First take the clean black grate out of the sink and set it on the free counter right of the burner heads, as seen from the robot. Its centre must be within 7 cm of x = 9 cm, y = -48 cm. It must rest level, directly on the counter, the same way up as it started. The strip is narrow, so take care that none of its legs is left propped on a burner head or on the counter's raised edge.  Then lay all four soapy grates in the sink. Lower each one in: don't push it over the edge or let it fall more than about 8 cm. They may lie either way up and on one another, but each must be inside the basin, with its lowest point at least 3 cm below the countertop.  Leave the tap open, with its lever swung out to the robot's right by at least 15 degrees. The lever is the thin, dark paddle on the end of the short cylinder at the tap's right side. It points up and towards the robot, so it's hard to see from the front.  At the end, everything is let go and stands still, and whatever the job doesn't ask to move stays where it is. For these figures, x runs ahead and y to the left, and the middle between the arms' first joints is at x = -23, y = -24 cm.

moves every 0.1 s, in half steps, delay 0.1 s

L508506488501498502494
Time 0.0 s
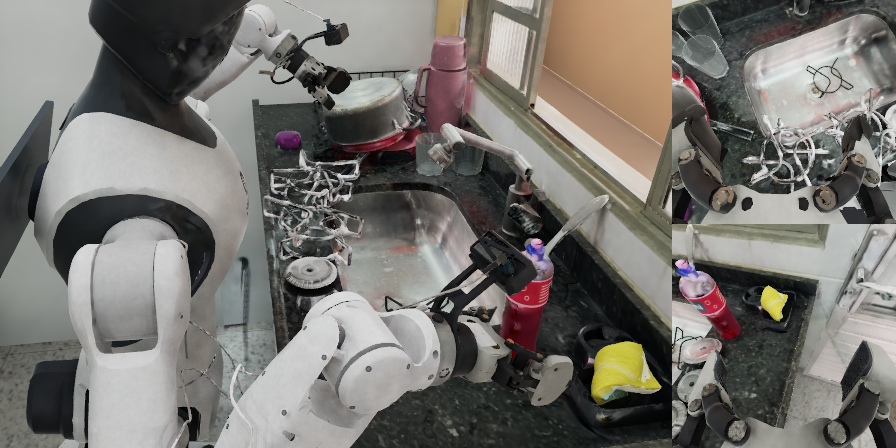C532 R560621383586532540543500410121e453655336 L507617573578559480476498403120e399629571

L513512475501496504493
L527526443502494509489
L537538421505492512492
L542548397506492516489e514442525
L542554387505490518493e530422533
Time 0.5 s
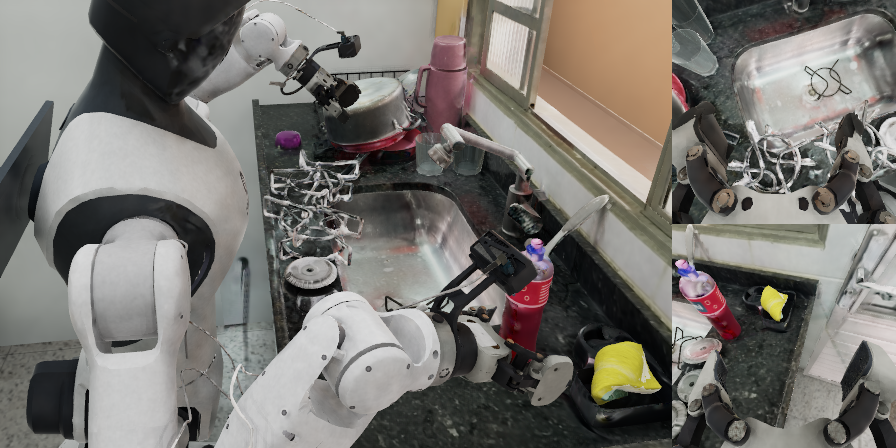C532 R560621383586532540543500410121e453655336 L513622561576564486484498401107e402623573

L540560382507490519489
L536560381507490519492
L531564384505490518489
L528566385505490520493
L524568394507492521500
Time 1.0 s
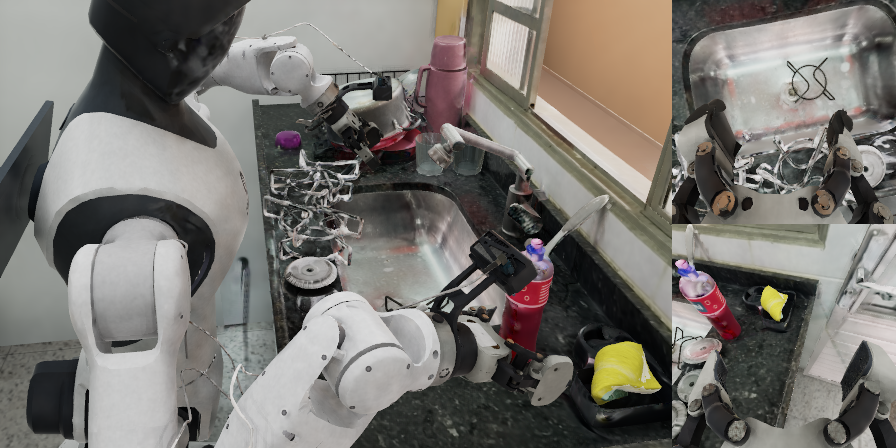C532 R560621383586532540543500410121e453655336 L524636532566575497498498400091e420598579

L523568405507492519500
L522566415504490516500
L522564421502492515500
L525570434504492516500
L528574444504490514500
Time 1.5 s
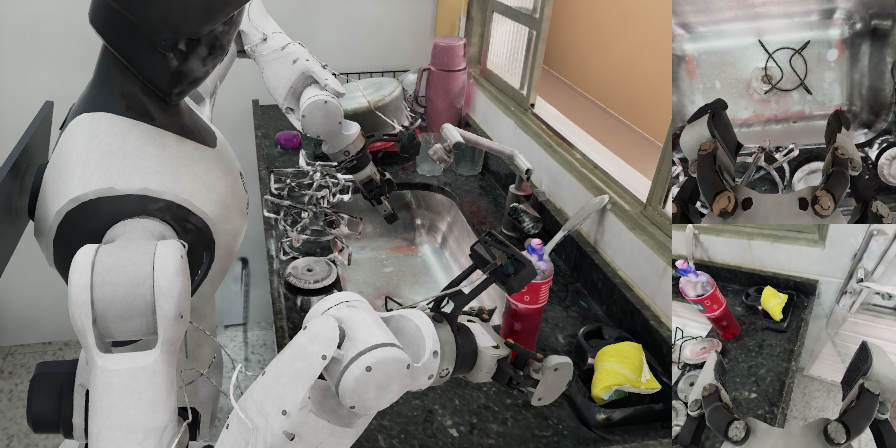C532 R560621383586532540543500410121e453655336 L530652508554584504507500400089e454573567

L529596450501488517500
L533612455501488519500e603530421
L536622475498486522500e590538426
L537624494500486523500
L538624521500484523500
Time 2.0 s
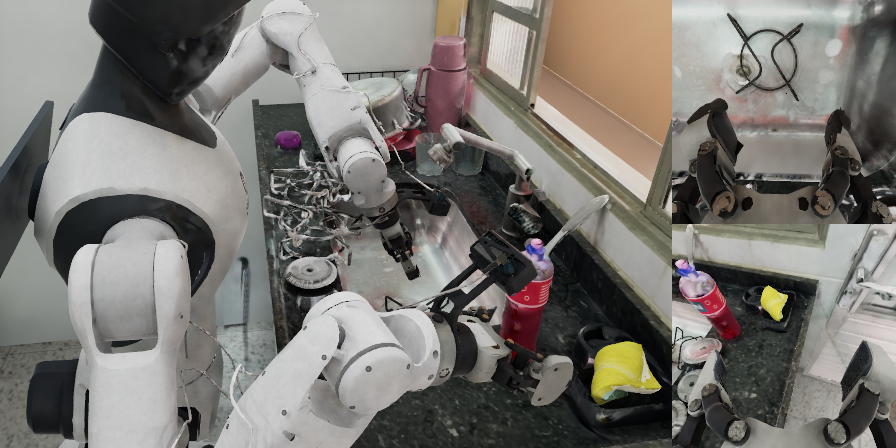C532 R560621383586532540543500410121e453655336 L538678498539592509518501402089e479575548

L538624534498484522500
L536608548499484518500e540544447
L532596549499486518500e534540445
L527564543502492513500
L518542532502494507500
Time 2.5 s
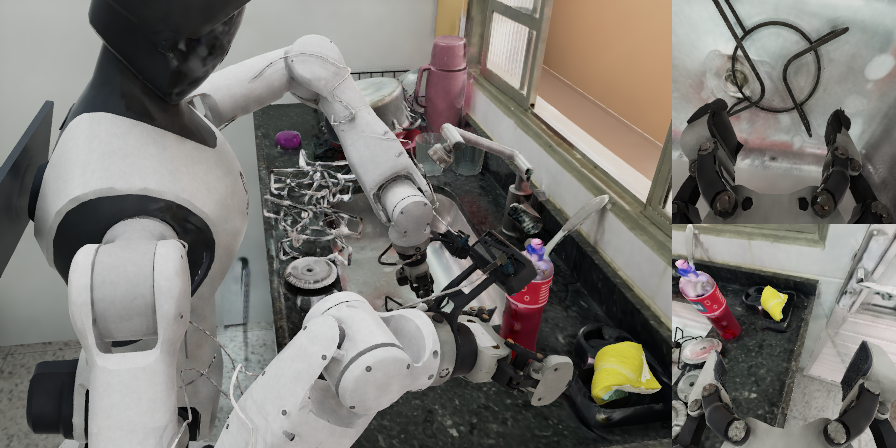C532 R560621383586532540543500410121e453655336 L547705506520597510530504405089e490587536

L507520512
L501508504e503500490
Le503494490
L504498501
hold
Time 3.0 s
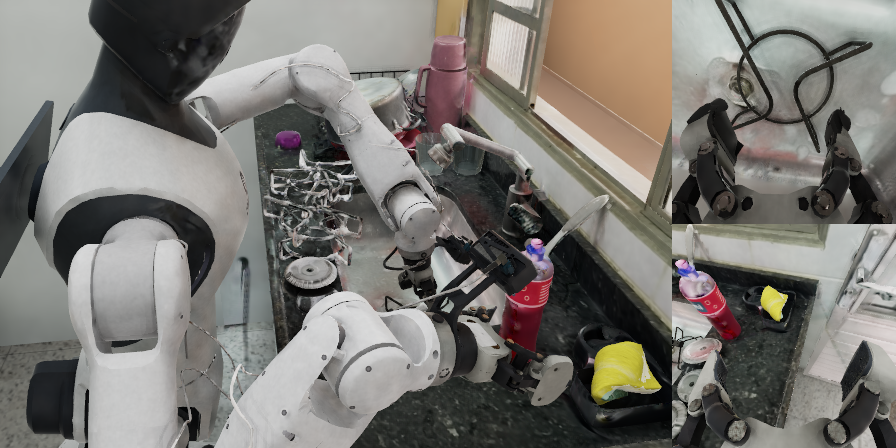C532 R560621383586532540543500410121e453655336 L548709509517598511532505405089e491591533

hold
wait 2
L502506501
L501516502
L501536504
L502550507
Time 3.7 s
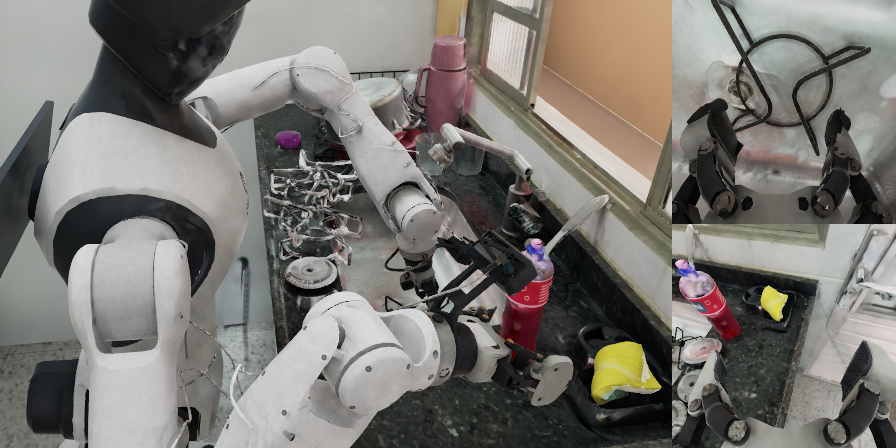C532 R560621383586532540543500410121e453655336 L549711509518598511532504405089e492592532

L504554507e511534474
L506554508e511532470
L504540507502502501460
L500528508502502501460
L499514504500500500460
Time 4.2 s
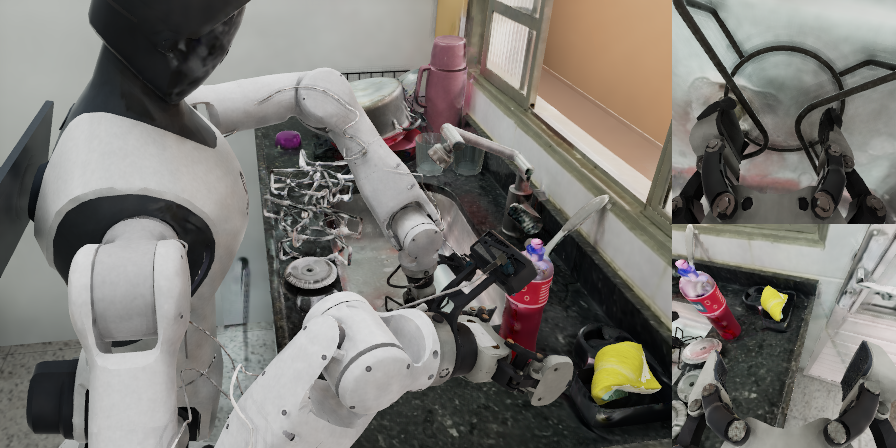C532 R560621383586532540543500410121e453655336 L551722510518598511531505405066e494599527

L498506501500500500460
L500504500500500500460e505494483
L500504500500500500460e504492478
L499496496502502501460
L500490492
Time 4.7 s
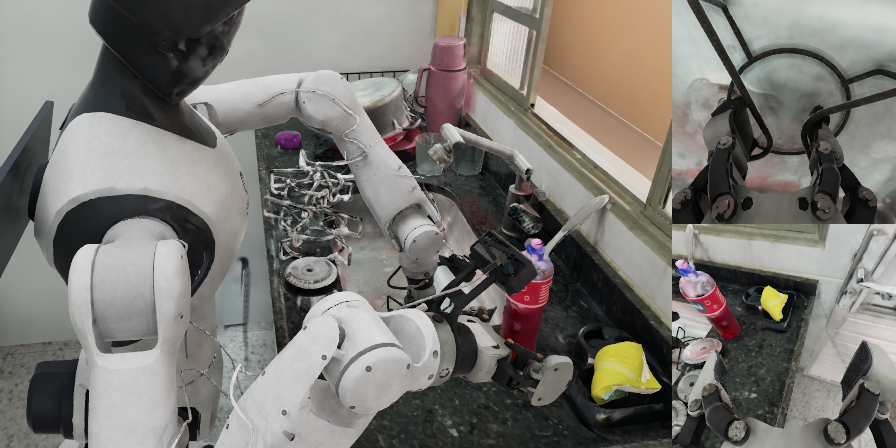C532 R560621383586532540543500410121e453655336 L550722510517598511532505405054e494598525

L502480486
L503472482
L503474482
L502478486e501476484
L500488492e502484486
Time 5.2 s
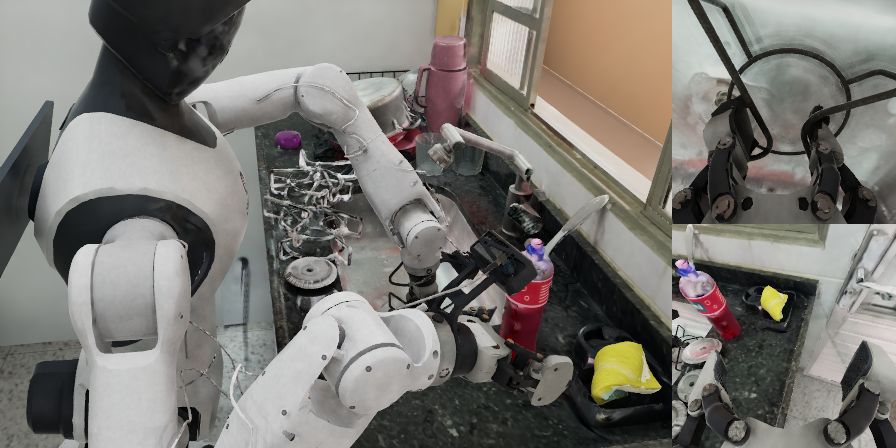C532 R560621383586532540543500410121e453655336 L551718507517598511531505405054e495595524

L502496499
hold
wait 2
L498486499500504500490
L495472496500510500490
L491438487501520498490
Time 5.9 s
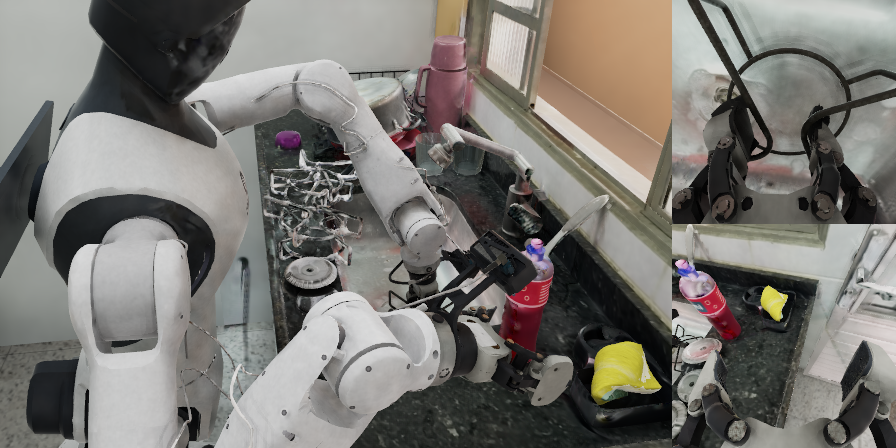C532 R560621383586532540543500410121e453655336 L551715506517598511529505404054e494591522

L487412480500526500490
L485390467498532499490
L480382461499536498490
L472382446499536498490
L467386439500536500490
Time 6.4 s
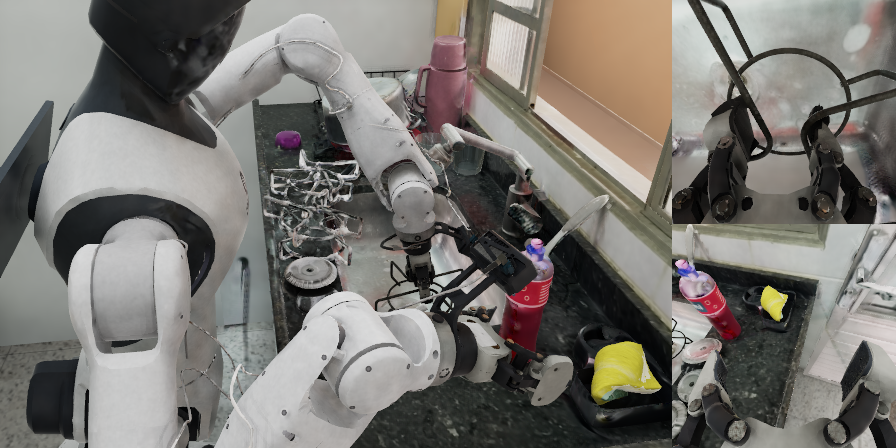C532 R560621383586532540543500410121e453655336 L546692498520598505502505400054e488571522

L464396428500538500490
L463404419499540498490e456438494
L455416408499540498490e460450493
L453422403498538499490
L450434397498540499490
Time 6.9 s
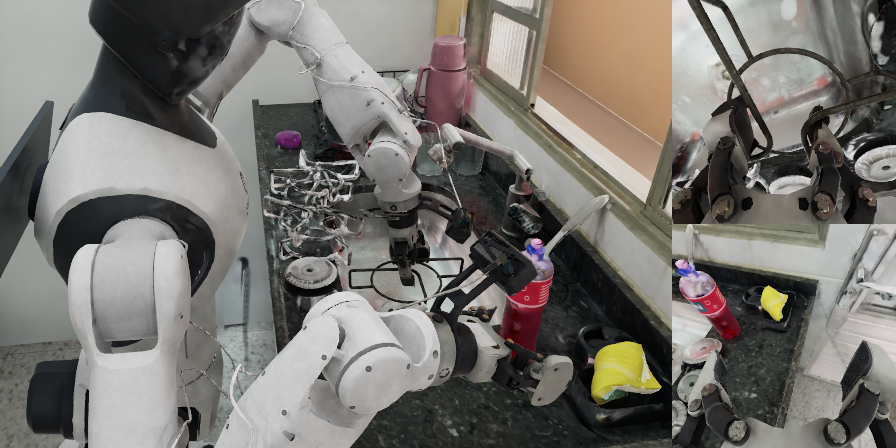C532 R560621383586532540543500410121e453655336 L535668479520598498468505406054e478554518

L452444391499540498490
L449456386500538500490
L450464384500538500490
L455476379500540500490
L458484378498540499490e510514449
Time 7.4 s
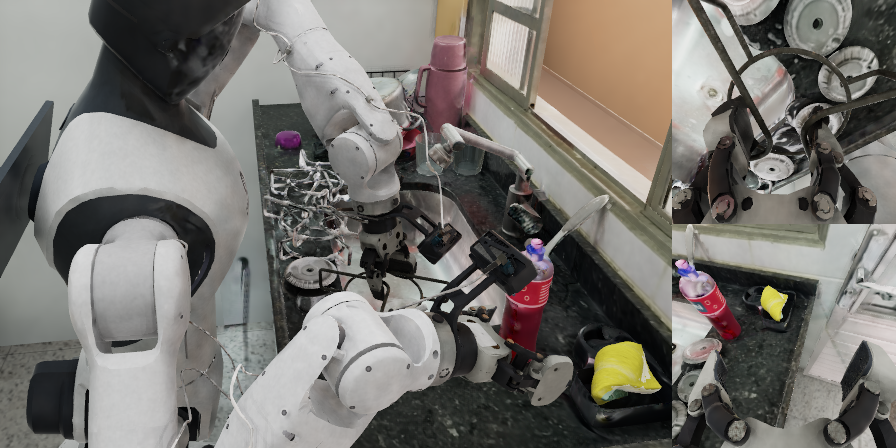C532 R560621383586532540543500410121e453655336 L523656451518598492437505422054e473549507

L463498375498538499490e520526445
L463510373498538501490
L471524373498532501490
L483532377500526500490
L496544391500518500490e532578430
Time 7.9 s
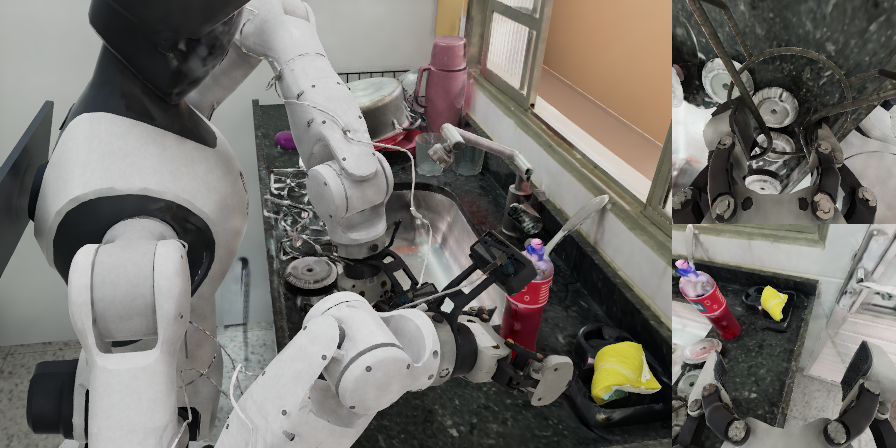C532 R560621383586532540543500410121e453655336 L515659419514598487416505447054e477557490

L505550402498510501490e539594444
L505550424497502503490
L505548445
L497540466494498507490
L488536478493498509490
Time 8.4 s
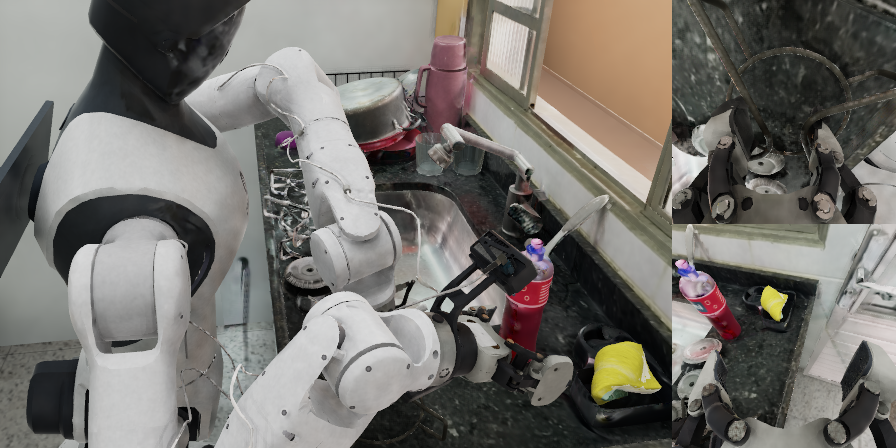C532 R560621383586532540543500410121e453655336 L518670401516598487412508453054e486580480

L496522491
L493514494
L495506496499500504535
L501500498499500502535
L499498498498500499529
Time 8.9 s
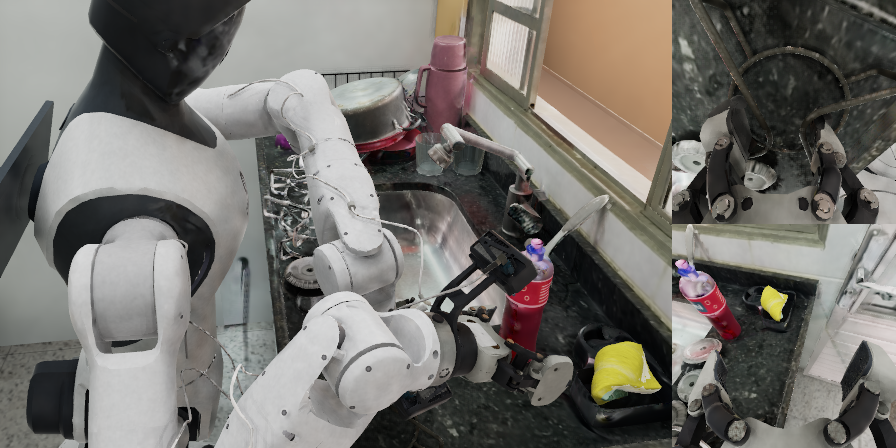C532 R560621383586532540543500410121e453655336 L517675400513598486412505453068e489588481

L498500499498500499510
hold
hold
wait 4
L497486503
L495472505
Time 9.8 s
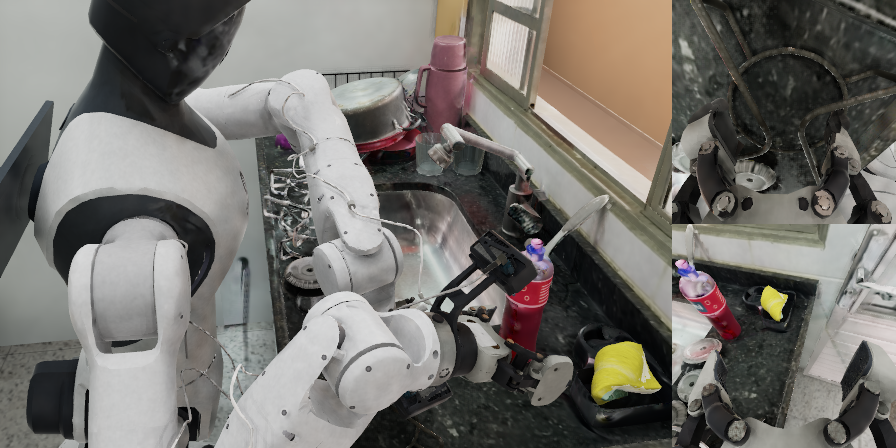C532 R560621383586532540543500410121e453655336 L517674400513598485412505453088e489587482

L492458529502498501500
L486450550
L481456582503498503500
L474468605503496503500e498434589
L474478621503494503500e489432597
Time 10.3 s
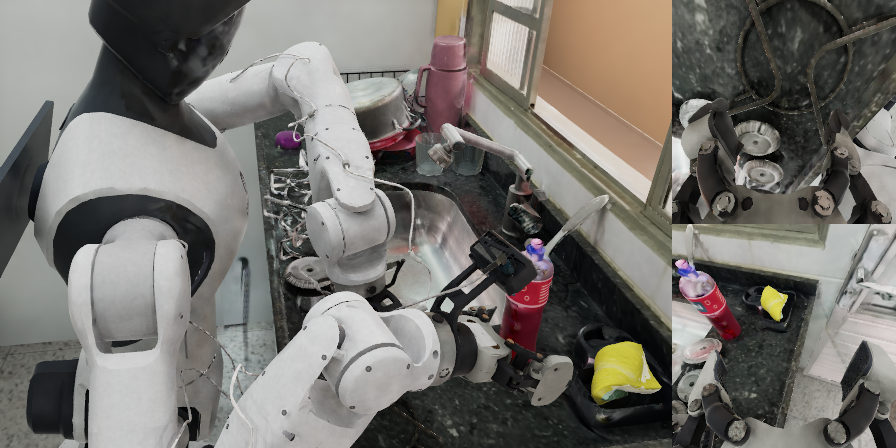C532 R560621383586532540543500410121e453655336 L512665412511598486413503451088e490579494

L477484631508496502500
L476486630507494504500
L474486628505494504500
L474486630505494504500e457456600
L474484630505494504500e447456597
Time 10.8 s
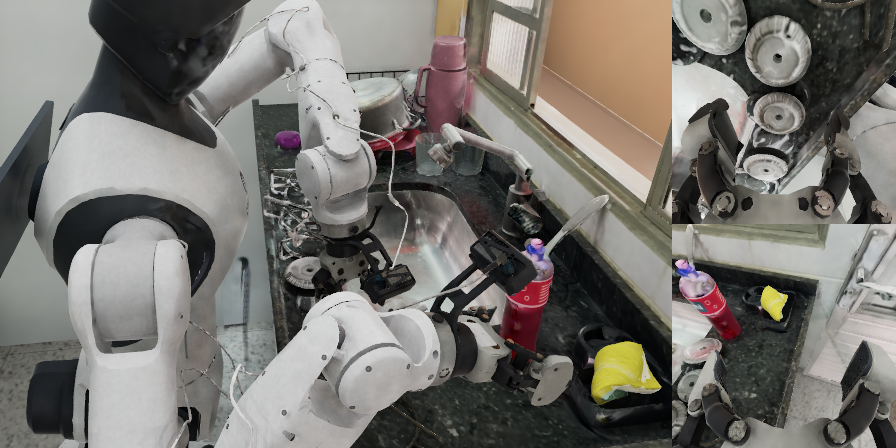C532 R560621383586532540543500410121e453655336 L506660444508599490416501446088e485567521

L476482630505494504500
L476484630505492504500
L474484628505492504500
L475482626503494503500
L475482626503494503500
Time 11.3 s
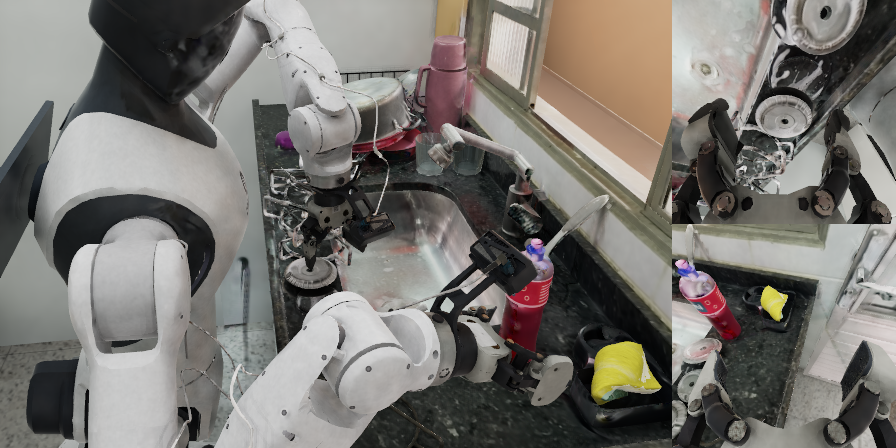C532 R560621383586532540543500410121e453655336 L499656478505600495419501442088e469562547

L472484627505492505500
L473484625503492505500
L475484624503492503500
L477486612503492503500
L478488600501494502500
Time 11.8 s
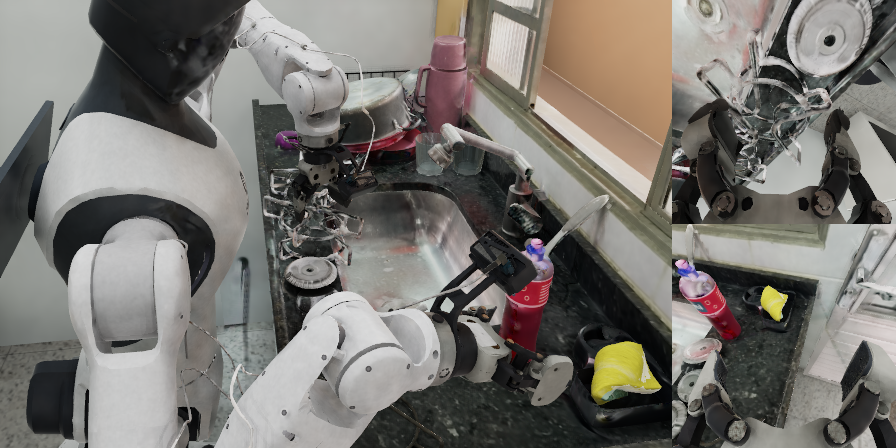C532 R560621383586532540543500410121e453655336 L492652510501600499422500438088e445569569

L485492568e433522525
L490496541e457502506
L495496524
L500498508
hold
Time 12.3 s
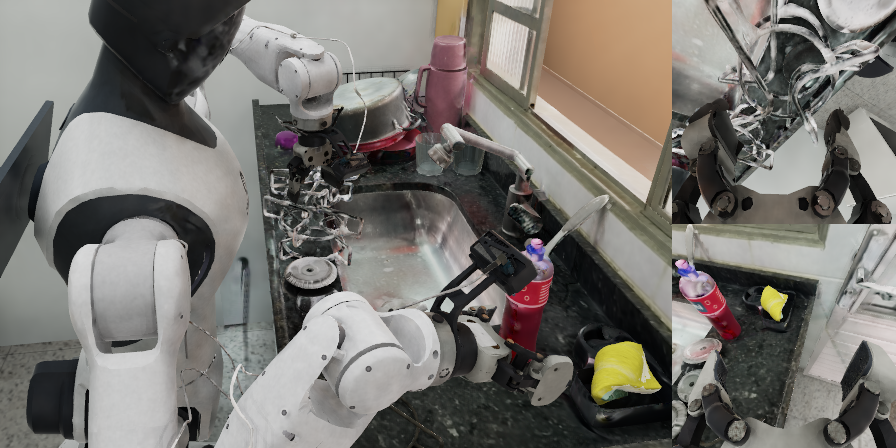C532 R560621383586532540543500410121e453655336 L489651523500600499423499436088e432574575

hold
L499508502
L499516502
L498534501501500502500e509482490
L498548501e513478489
L494552507
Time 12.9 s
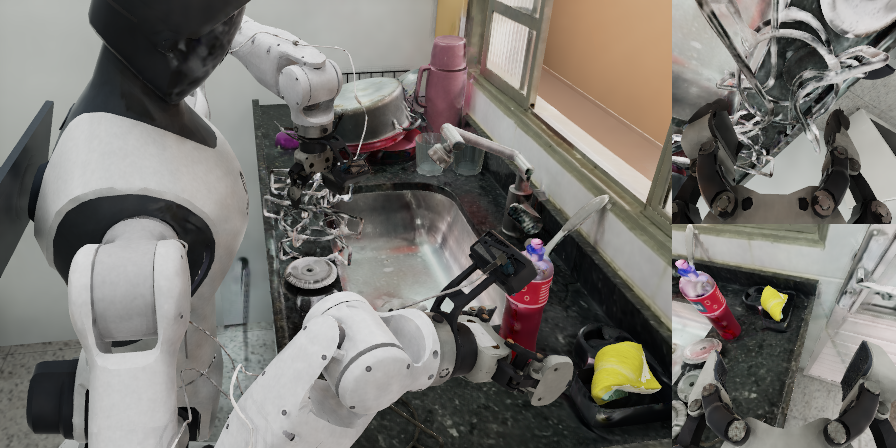C532 R560621383586532540543500410121e453655336 L490655523501600499423500436088e433573575

L493552502
L494540500501500502460
L496526501501502502460e513486491
L498512501499500502460e507484491
L497504503502500501460
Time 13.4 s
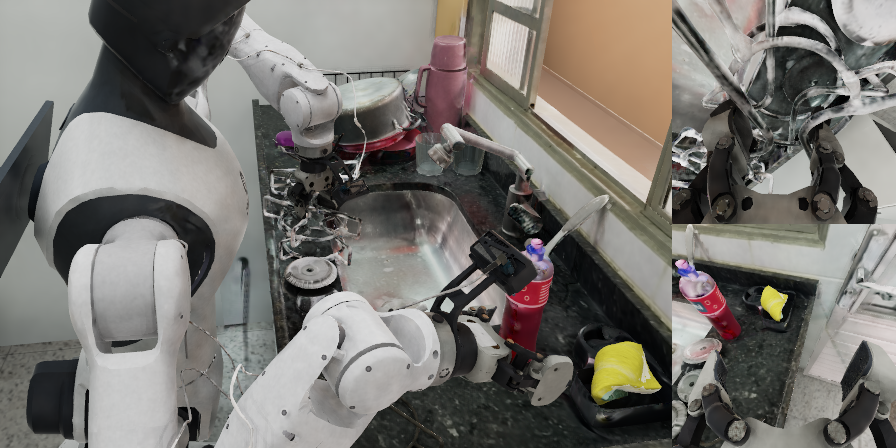C532 R560621383586532540543500410121e453655336 L489665524500600499423500437054e436572573

L497502503502500501460
L498502501499500502460
L499492502499500502460
L499482502
L506464502e488480492
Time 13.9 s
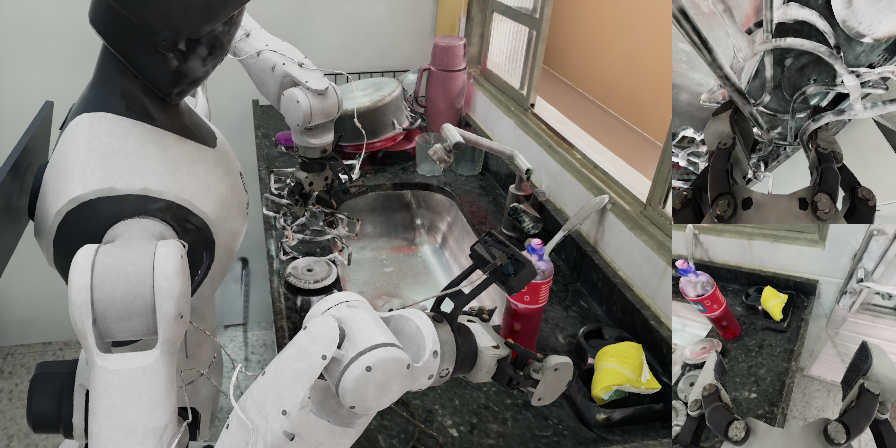C532 R560621383586532540543500410121e453655336 L489664524499600500423499437053e436570573

L510452501e482474489
L509458505
L508468502
L506482500
L508492500e498488493
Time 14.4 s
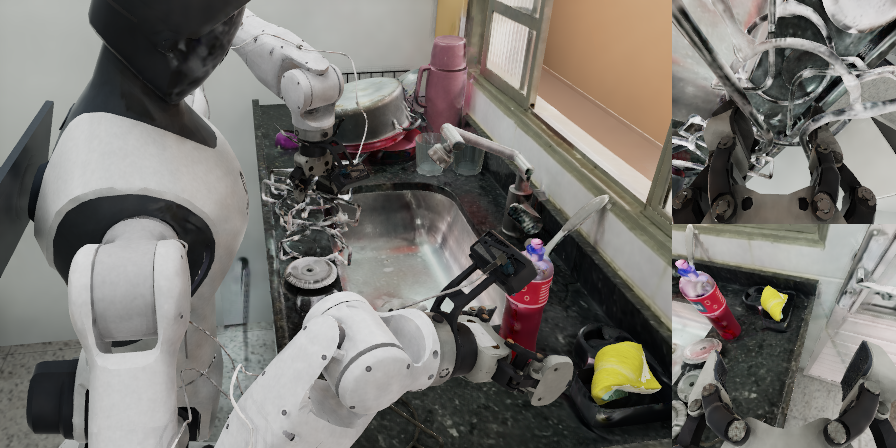C532 R560621383586532540543500410121e453655336 L489656524499600499423498437053e433567571

L504496501e500490494
L501498502
hold
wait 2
L516496496
L532494490
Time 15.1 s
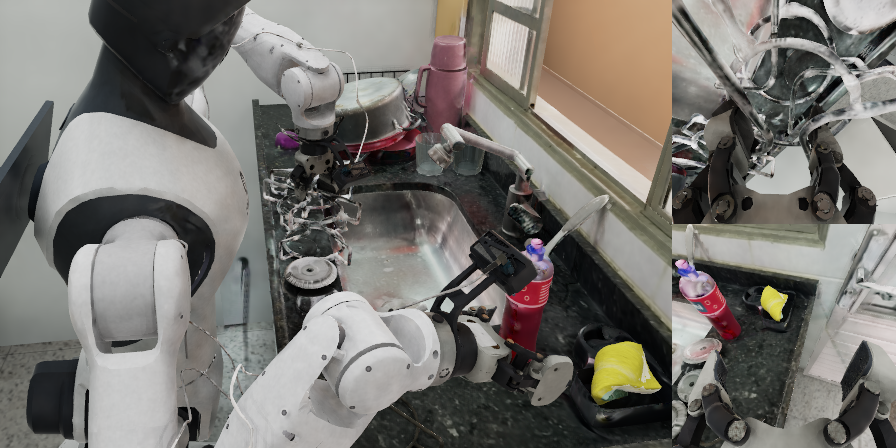C532 R560621383586532540543500410121e453655336 L490655524499600499423499437053e434565570

L562496480
L585498470502500499490
L605504459
L614510451
L613526447
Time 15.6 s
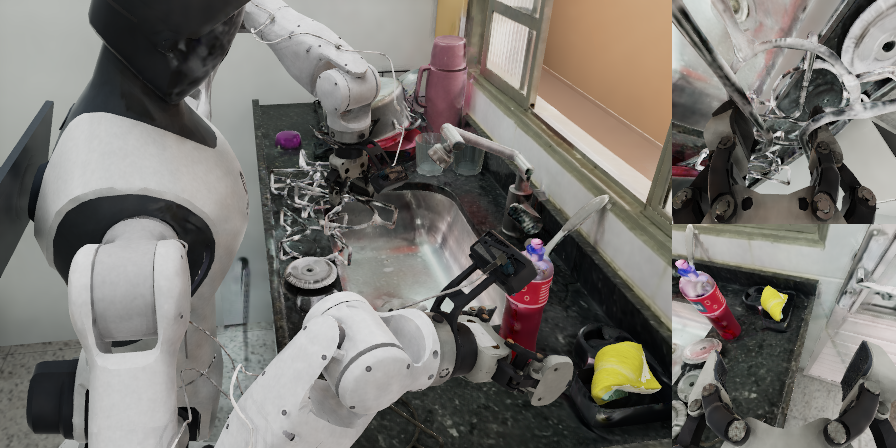C532 R560621383586532540543500410121e453655336 L510654516500600500423500436053e452559558

L610540444502500499490
L595562444
L587578444
L569598453500500500490
L557608460
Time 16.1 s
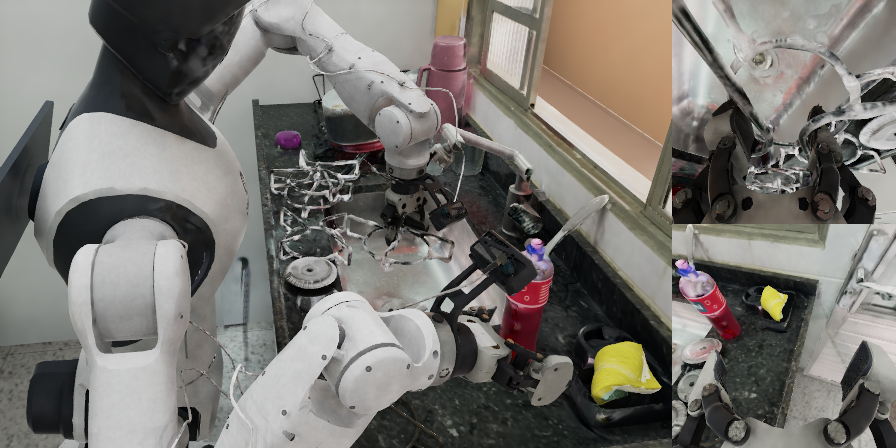C532 R560621383586532540543500410121e453655336 L536668503502600501423502437052e478566540

L539620472502500501490
L529628479
L513634491e541594474
L506634500502500501490e531594478
L500618500
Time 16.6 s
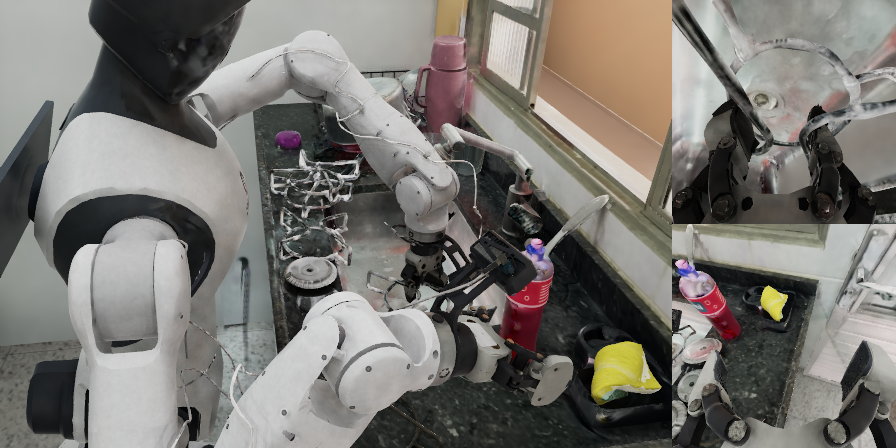C532 R560621383586532540543500410121e453655336 L545698497503600502422504437052e491585530

L498602501
L498572506
L497552503
L499530502e507510477
L498518499e505498474
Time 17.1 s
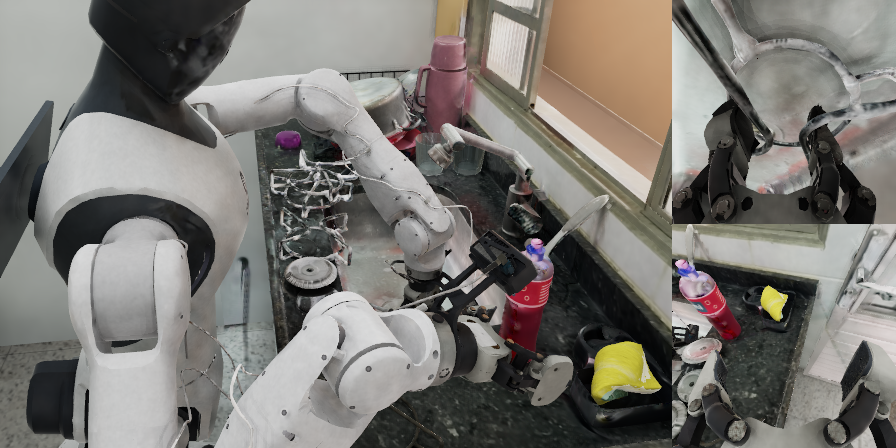C532 R560621383586532540543500410121e453655336 L545718497502600502423503437052e494600525

L501506504502502499537
L503500503503500497537
L501500502502500499530
L498502499500502500510
hold
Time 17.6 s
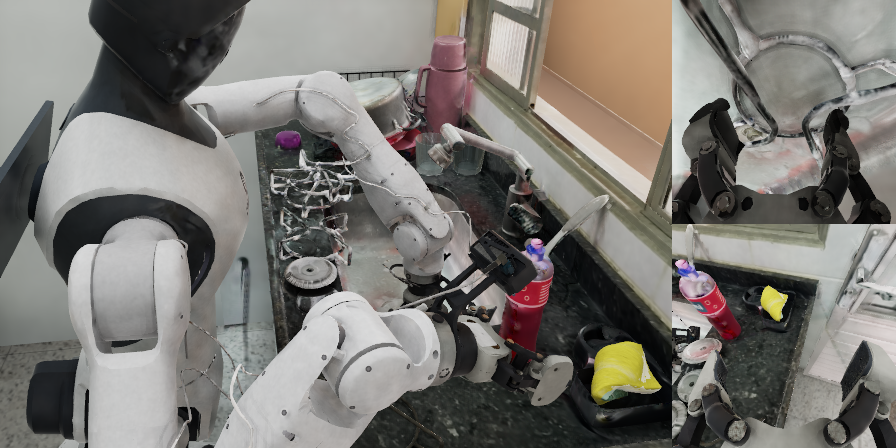C532 R560621383586532540543500410121e453655336 L545719497503600503423504437087e495599523

hold
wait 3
L498484499
L498468499
L496432501501498498500
L490404499502498494500
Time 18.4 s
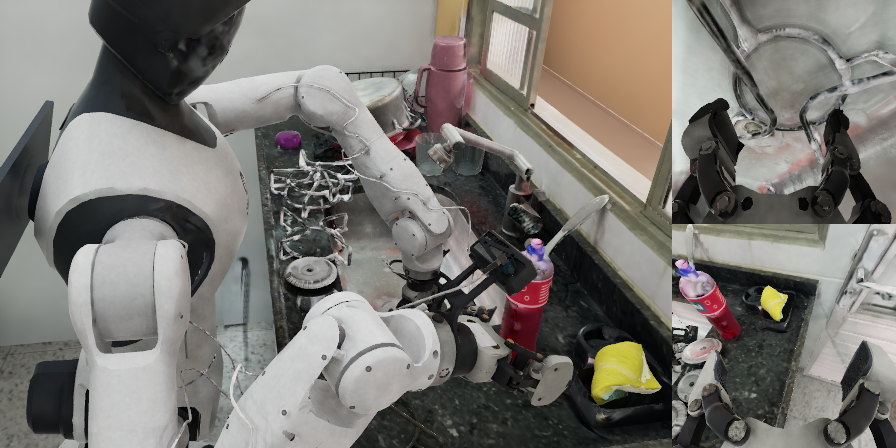C532 R560621383586532540543500410121e453655336 L544715498503600503422504437087e494594524

L480382505501498490500
L470372510501498490500
L461372520501492490500
L456376525501486490500
L445386539498482491500
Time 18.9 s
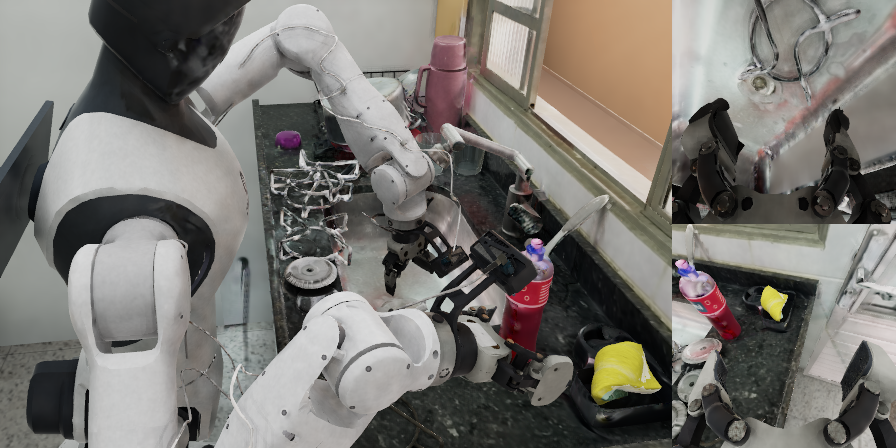C532 R560621383586532540543500410121e453655336 L536686501510599505426511433087e483571534

L443392548499480489500
L436404565498478491500
L430412570495478495500
L429426582495476496500
L429436588496476499500
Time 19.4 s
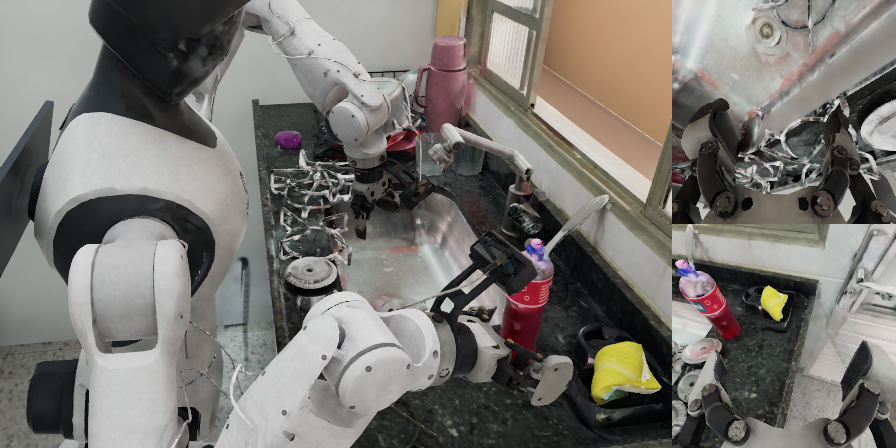C532 R560621383586532540543500410121e453655336 L519662517515599506441514421087e458556552

L429452596496474501500e375528583
L432460599494474500500e373550580
L436472602491474504500
L441476606490476506500
L447486612492474506500
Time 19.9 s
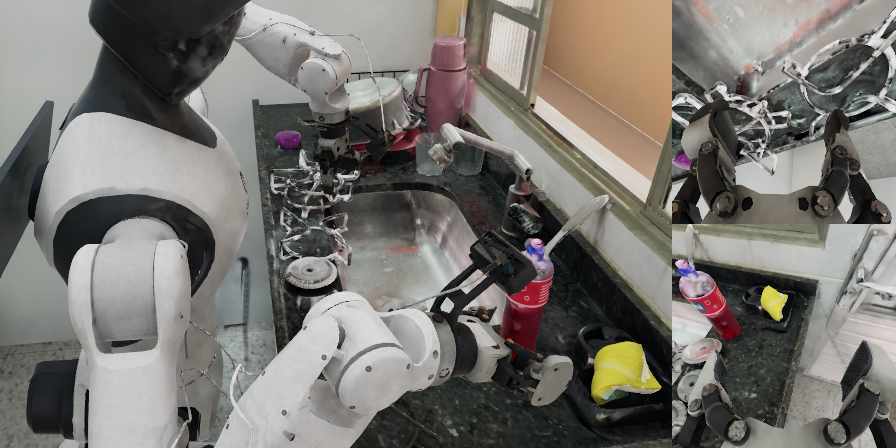C532 R560621383586532540543500410121e453655336 L501652543509599505459508409087e428563569

L455492616492474506500
L463496610493476509500e456486487
L472498604496478507500e482462476
L478498583498482506500
L487500554498488506500
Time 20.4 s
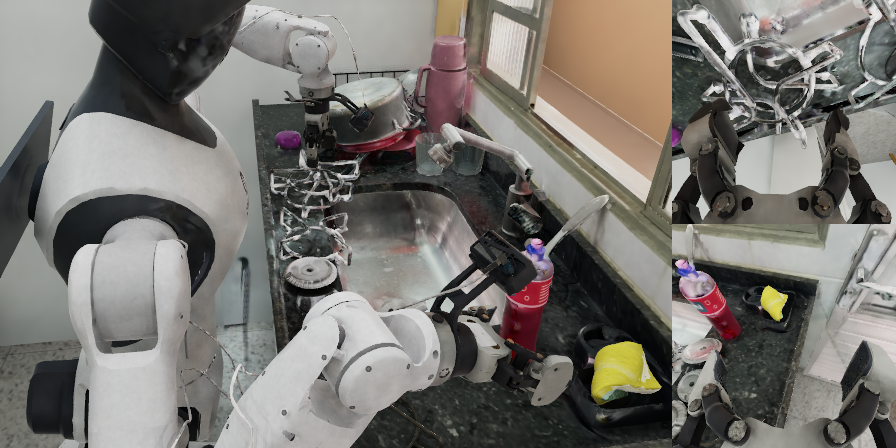C532 R560621383586532540543500410121e453655336 L490651570502600500477501403087e414566571

L495500524499494502500e509482490
L500500506e507482490
L497500503
hold
hold
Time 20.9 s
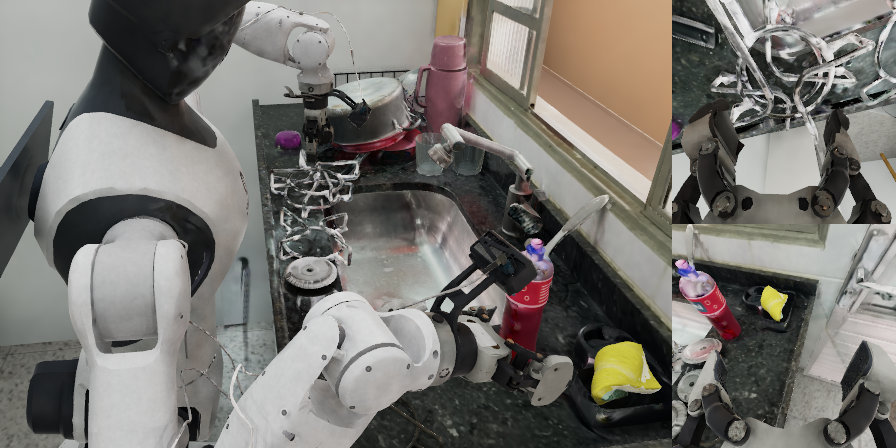C532 R560621383586532540543500410121e453655336 L489651575500600500481500402087e414564569

hold
L500508500
L499516502
L498536501
L498550499499498502500e518498501
L495556496e522502504
L494554500
